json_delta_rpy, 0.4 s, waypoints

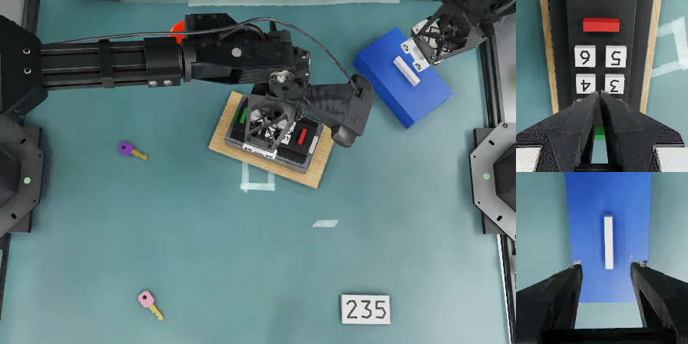R 182 -257 141, 16 18 -97, 58 -81 -5, 34. L 75 -30 109, -1 -3 -100, -94 34 0, 0. Camera -149 -7 769, 21 1 -98, 0 -100 -1

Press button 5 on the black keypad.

{"right": {"position": {"x": -0.7, "y": 0.3, "z": -0.3}, "rotation": {"roll": -0.1, "pitch": 0.1, "yaw": 0.1}, "grip": 0.52}, "left": {"position": {"x": -3.1, "y": -4.2, "z": 5.8}, "rotation": {"roll": -1.2, "pitch": -0.3, "yaw": -0.8}}}
